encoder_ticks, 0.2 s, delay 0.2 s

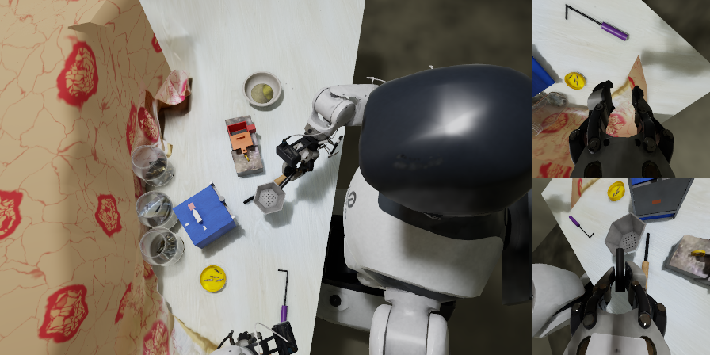R joints -113 -58 95 -135 -35 -27 62, 259 -121 154, 32 73 -61, 76 -58 -29, 17. L joints -73 -38 94 -119 111 -35 38, 266 358 204, -15 -9 -98, -50 86 0, 32. Camera 269 191 1206, 6 -27 -96, -98 -20 0
763,1391,3129,511,1646,1737,2758,17,1220,1615,3119,692,3309,1645,2484,32

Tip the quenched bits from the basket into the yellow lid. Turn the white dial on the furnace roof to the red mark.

692,1416,3275,530,1772,1715,2767,0,1220,1615,3119,692,3309,1645,2484,33
